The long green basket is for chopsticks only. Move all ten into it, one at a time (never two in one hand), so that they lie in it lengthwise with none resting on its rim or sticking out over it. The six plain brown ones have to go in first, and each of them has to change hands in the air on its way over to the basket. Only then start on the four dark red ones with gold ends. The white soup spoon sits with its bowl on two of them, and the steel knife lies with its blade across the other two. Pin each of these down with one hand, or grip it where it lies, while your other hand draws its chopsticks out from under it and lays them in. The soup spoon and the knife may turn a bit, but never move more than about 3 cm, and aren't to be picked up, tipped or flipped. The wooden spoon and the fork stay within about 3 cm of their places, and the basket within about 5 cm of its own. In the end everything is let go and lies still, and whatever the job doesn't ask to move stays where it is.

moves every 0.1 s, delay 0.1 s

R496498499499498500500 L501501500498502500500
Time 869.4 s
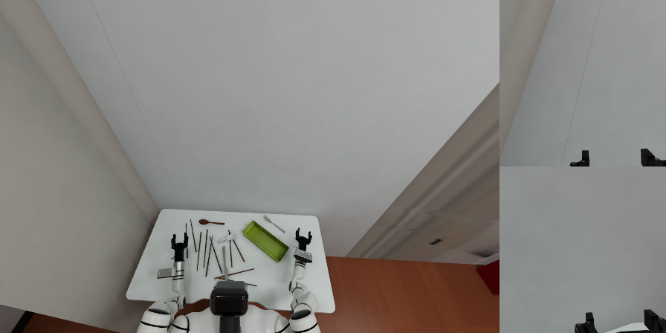C545 R585797404528502596595514472062e556752296 L399775386488470595597475505062e411752285

R493497498498496501500 L502501500497503500500
R489496493495492502500 L501504499493506501500
R484495491493488502500 L504506499490508502500
R479491488492485503500 L503507498488510503500
R478491487490485502500 L503508498486512503500
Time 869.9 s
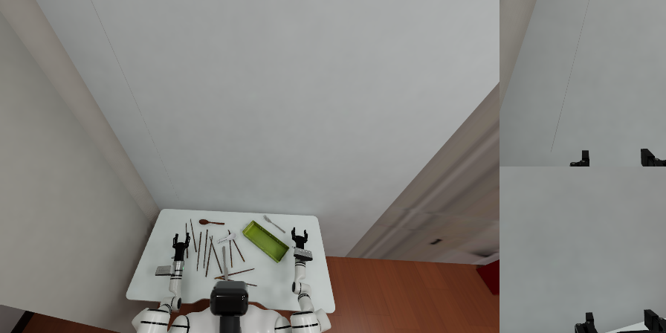C545 R576793403513509599598516486062e566753280 L402776387498481598597476497062e400748276

R475489488490484501466 L504508498485513505460
R473489489490483501466 L504508498486512505460
R473488490490484501478 L505508499486511505473
R473486490490484500495 L506508499486511506492
R483492493494490499500 L502505499491507504500
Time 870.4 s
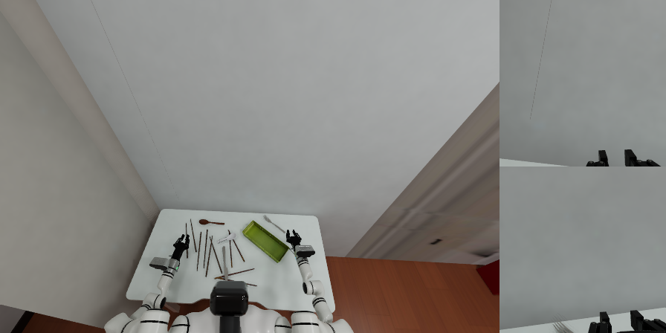C545 R562788399486525596597520509029e581746271 L406780387518503598596479483023e383737270

R484491495494491498500 L502505501491506505500
R473491492491488500500 L508508500488508505500
R477488495494489500500 L506503501491506504500
R480490495493491499500 L504505501492505505500
R473489493491490499500 L507508500490506505500
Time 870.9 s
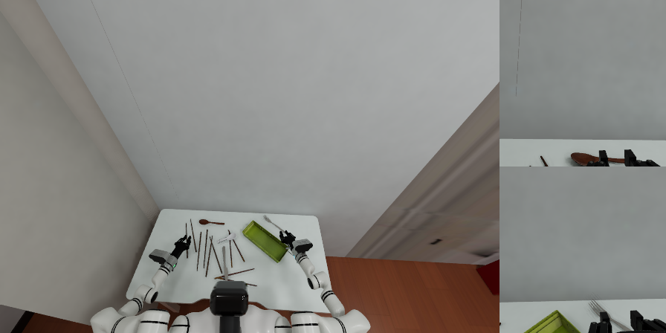C545 R549784394466538586593524526029e594733276 L409784386530525592595482474023e374726273

R472487494492490499500 L506506501490505505500
R473490494492492499500 L505506501491504506500
R469489493491492499500 L506508501490504506500
R464488491490491499500 L507508501489503506500
R479492495494495499500 L504502502494502503500
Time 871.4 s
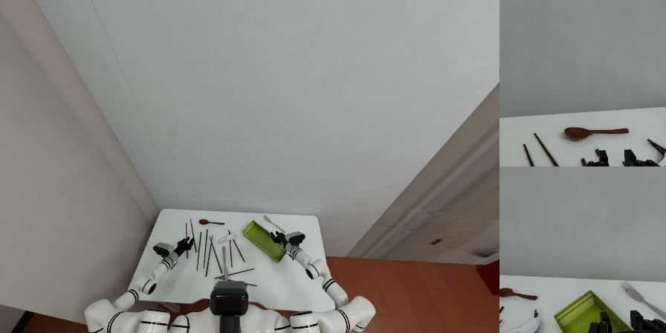C545 R533779390454552572589529536029e598724285 L412788386533544583594486470023e370719277

R479493495494497499500e496501512 L506506499494501503500
R472495492491497499500 L504509500491500505500
R461490491491495500500 L510511498489501504500e505510503
R474493494494497500500 L507512496492501503500
R474493495494499500500 L508508500493500503500
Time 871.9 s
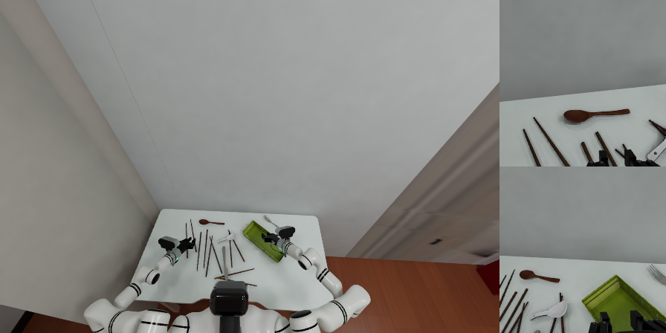C545 R520776387450562561587534537029e596722295 L414792386530558576595489470023e371720279

R469495492491501500500 L508510500491499504500
R461490491491500500500 L511512499490499504500
R473493494494499499500 L509508499493500503500
R473494494494501500500 L508506501493499503500
R469496492490504501500 L507509501491497504500
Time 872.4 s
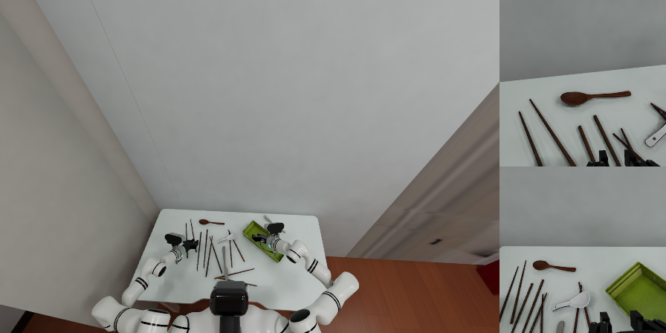C545 R507774383452570552588539529029e589721307 L417797386525570567596491474023e375725283

R460493491490503501500 L510510501491497505500
R474494495495502501500 L508506502495499503500
R474495494495503501500 L508506502494498503500
R471497492491506502500 L506512500490495504500
R464495491491505502500 L510511501490496504500
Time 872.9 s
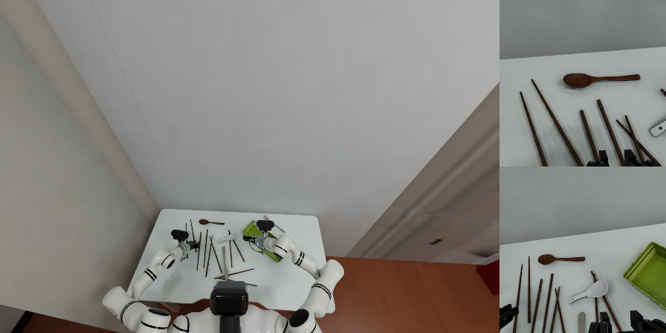C545 R493772379454577545588544515029e578721318 L419802385516581557598494482023e380727293

R467496491491506502500 L510512501490495503500
R469496492493506503500 L509512501489494503500
R474497493494504503500 L510510501491495502500
R482498495496503502500 L511510502491495502500
R487499496497502501500 L509513499489494502500
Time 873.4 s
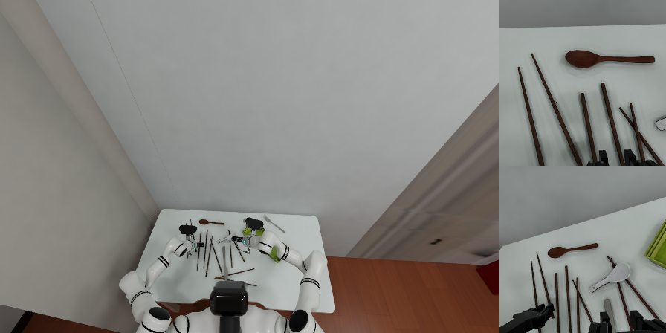C545 R479771376455580539587549499029e564720326 L422808385506590542600497493023e388727306

R490499497498502500500 L510510500491495501500
R495499499 L508505501495497500500
R498499500 L506505500496497501500
L504506500495497501500
L506506500495497500500
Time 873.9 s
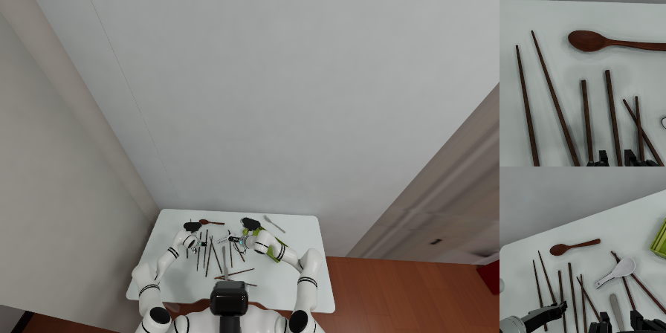C545 R476770375455581538587550496029e561719327 L424813385501595531600499502023e397726315

L506506500495497500500
L505503500497498500500
L505502500497499500500
L504504500496498500500
L504503500497498500500
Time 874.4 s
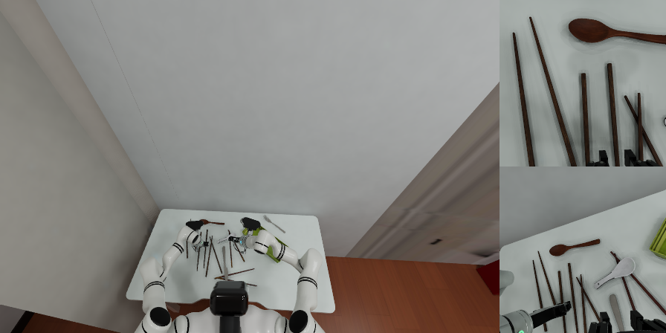C545 R476770375455581538587550496029e561719327 L426815385499597524600500507023e402725319

L504500500
hold
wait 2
L502502500
L503505500
L503507500
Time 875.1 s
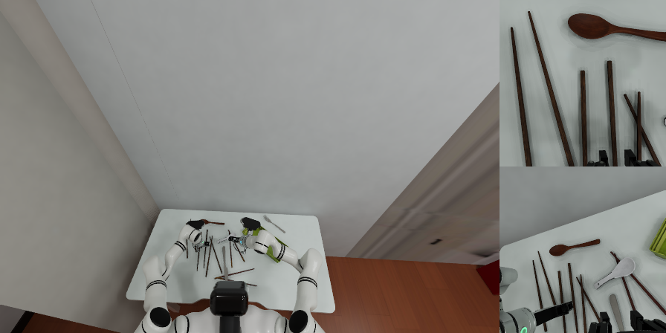C545 R476770375456581538587550496029e561719327 L427816385499598522600500508023e405725320

L502507501499501500500
L501507501
L503507502
L503507501
L503507501
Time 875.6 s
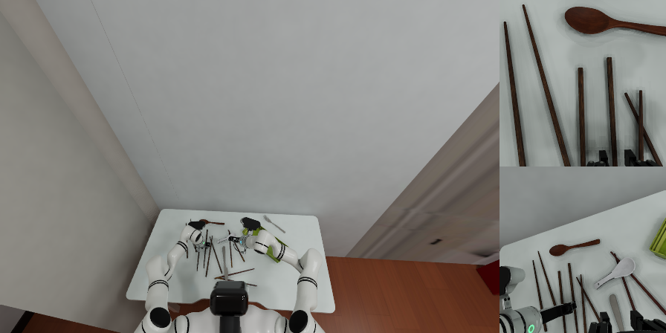C545 R476770375456581538587550496029e561719327 L427820385499598521600500508023e407726321

L502507501
L501506502
L501504503
L501503502
L502503501
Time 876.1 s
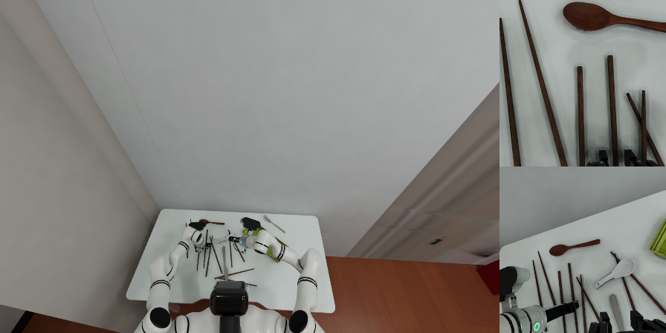C545 R476770375456581538587550496029e561719327 L427823386499598521600500508023e410726321

L501503501
L501503501
L501503501
L501503500
L501503500
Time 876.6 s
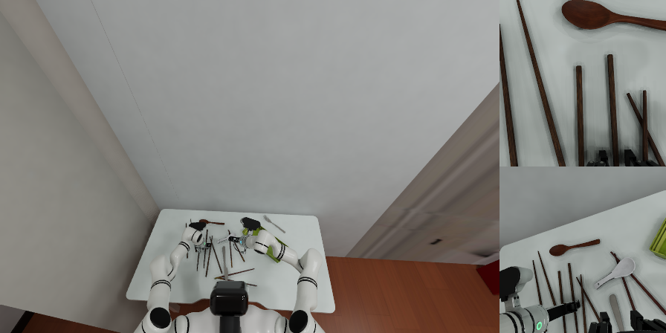C545 R476770375456581538587550496029e561719327 L428824386499598521600500508022e411727321

L500500500
hold
hold
hold
hold
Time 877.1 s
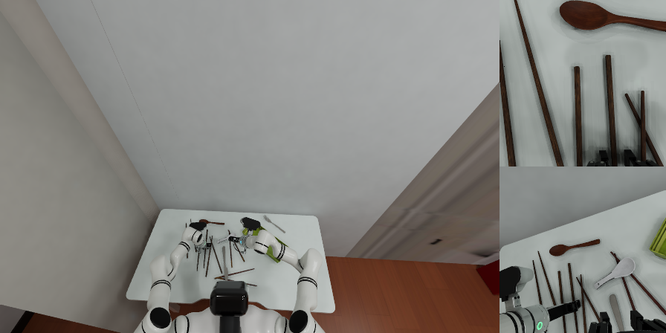C545 R476770375456581538587550496029e561719327 L428824386499598521600499507022e411727321

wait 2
L499501500500500500491
L499502500499500501491
L500503500499500501494
L502502500
L501503500500501500488
L501504500500501500488
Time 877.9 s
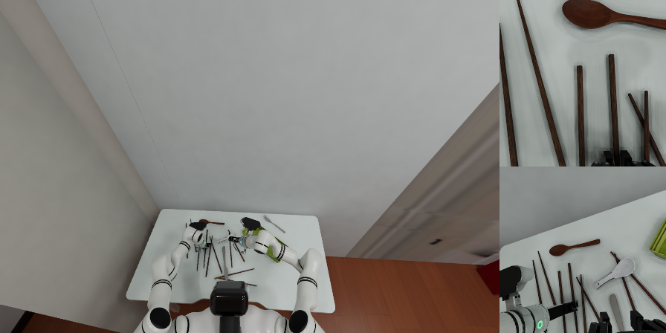C545 R476770375456581538587550496029e561719327 L427825386498598520600500507009e412726322

L500503499500500500496
L501502499
L501502498
L501502498
L500502498
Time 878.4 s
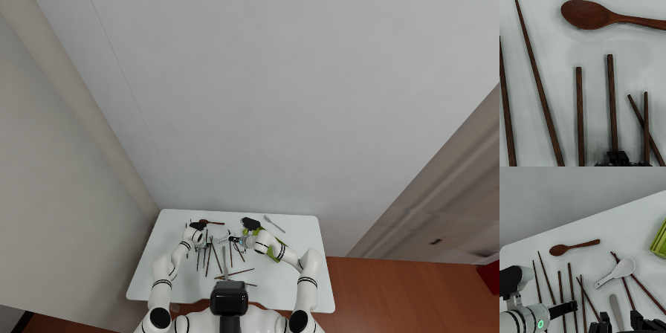C545 R476770375456581538587550496029e561719327 L427825387498598521600500507005e412726322

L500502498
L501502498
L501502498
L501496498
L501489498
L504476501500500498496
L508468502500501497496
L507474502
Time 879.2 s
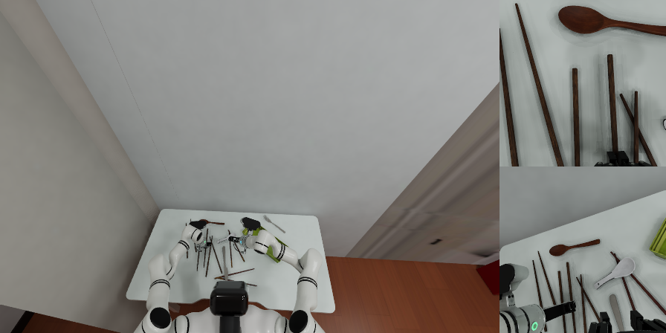C545 R476770375456581538587550496029e561719327 L429819386500598520600498507005e409725322

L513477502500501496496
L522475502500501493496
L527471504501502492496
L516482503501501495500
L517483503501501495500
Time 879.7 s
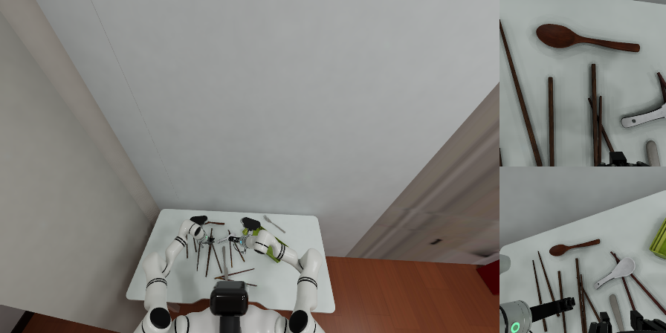C545 R476770375456581538587550496029e561719327 L438807387510597520599489505000e406721323

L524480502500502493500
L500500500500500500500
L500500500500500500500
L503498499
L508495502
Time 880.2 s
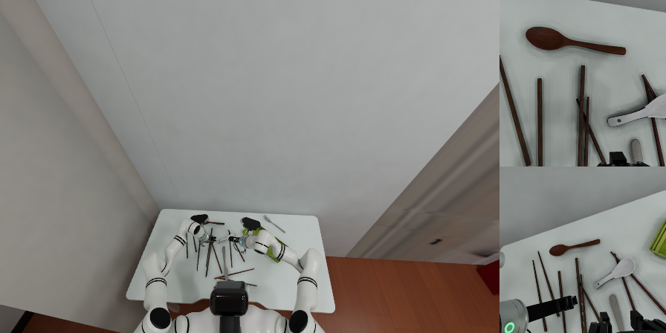C545 R476770375456581538587550496029e561719327 L442803387515597520599484505000e405720323

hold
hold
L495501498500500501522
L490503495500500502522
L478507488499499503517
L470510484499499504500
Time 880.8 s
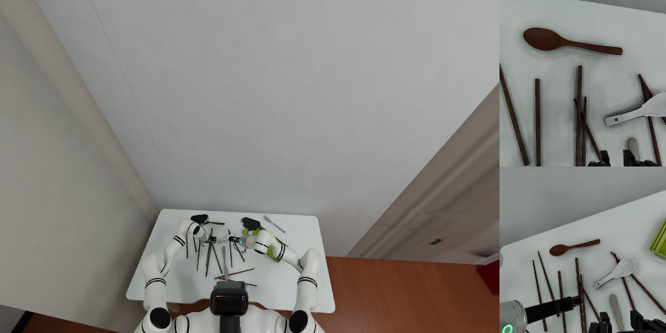C545 R476770375456581538587550496029e561719327 L441803385514597520599485504021e403720322

L474509487499499504500
L475509487499499504500
L473510485499499504500
L469511484499498505500
L478507489500498504500
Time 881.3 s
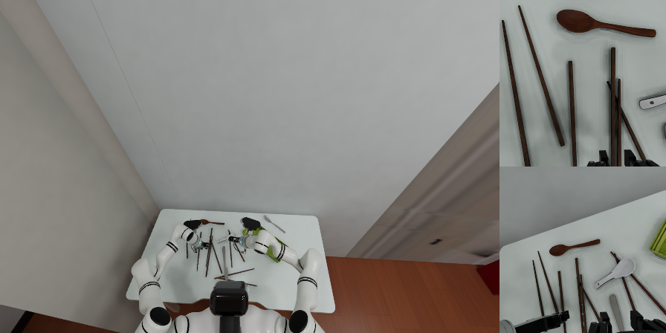C545 R476770375456581538587550496029e561719327 L430807379508598519599490505022e397722317

L485510493500499503500
L487513495499500503500
L488513496
L492510497500499502500
L493509496
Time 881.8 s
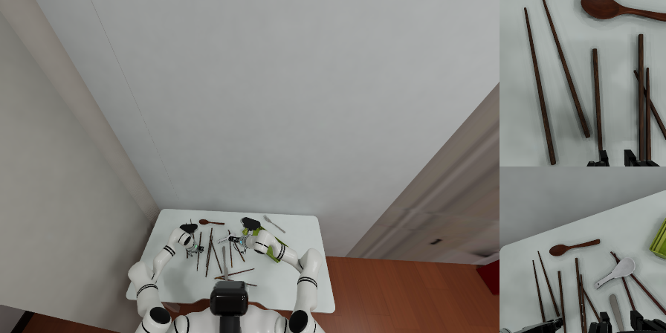C545 R476770375456581538587550496029e561719327 L421813375502598518600497507022e394724314

L496507497500500501500
L498507499
L500508501499500501500
L500508501
L502507503500500501500
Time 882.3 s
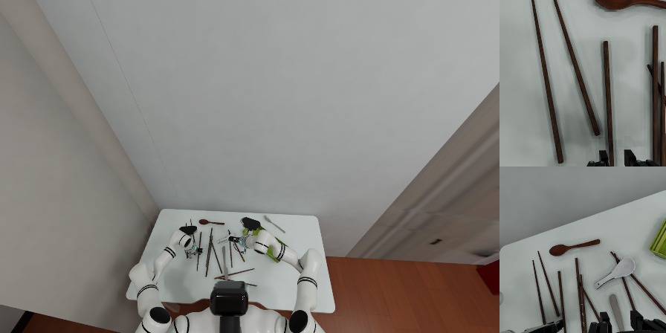C545 R476770375456581538587550496029e561719327 L418817374500599517600499508022e394725314

L502505502
L502502501
hold
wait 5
L500504501
L500507502
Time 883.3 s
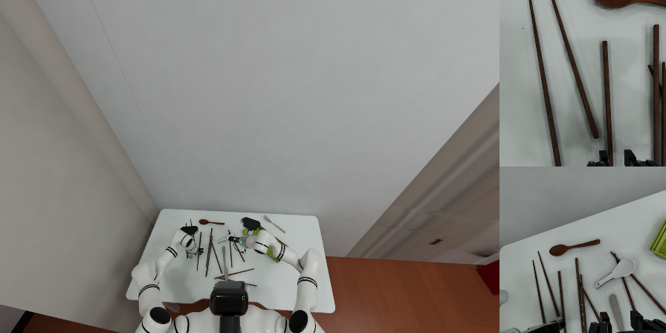C545 R476770375456581538587550496029e561719327 L419818375499598517600499508022e396726314

L500511502
L501512502
L501510501
L502506501
L501505501500501500490
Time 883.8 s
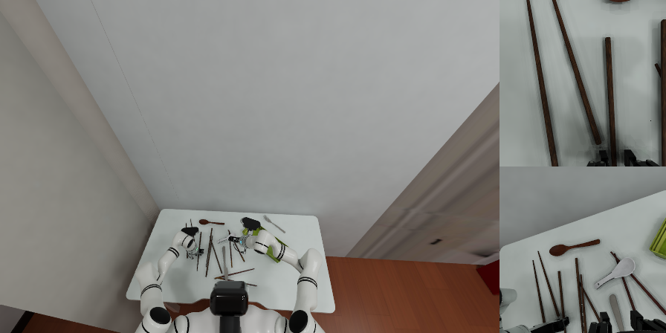C545 R476770375456581538587550496029e561719327 L419823376499598517600499508022e398728315

L500504500500501500490
L500503500500500500494
L500502500
L500502499500500500488
L500503500500500500488
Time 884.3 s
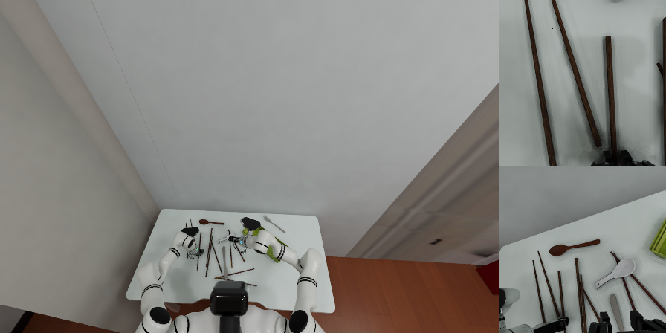C545 R476770375456581538587550496029e561719327 L419825376499598517600499508009e399728315

L500496499
L500490499
L504478500500501499500
L507468501500501498496
L505477502
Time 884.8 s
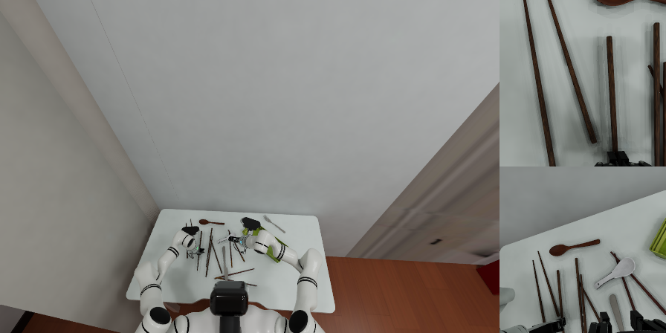C545 R476770375456581538587550496029e561719327 L421819376500598517600498507005e398726315

L510481503500501497496
L520477501500501494496
L524473505501502493496
L524476504500502493496
L526477504500502492496
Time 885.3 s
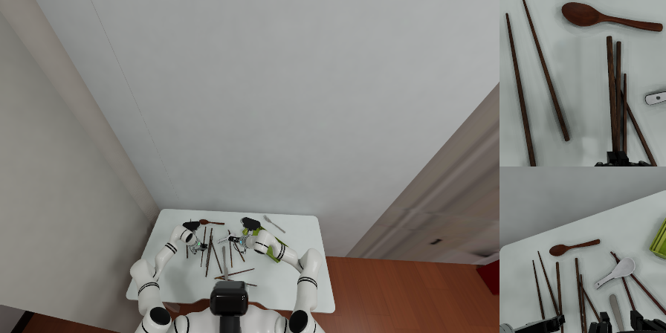C545 R476770375456581538587550496029e561719327 L429808377509598518599490506005e396722317

L529477504500502492496
L528478503500502493496
L530477504500503492496
L528478504500502492496
R499500498499499500500 L527478504500502492496
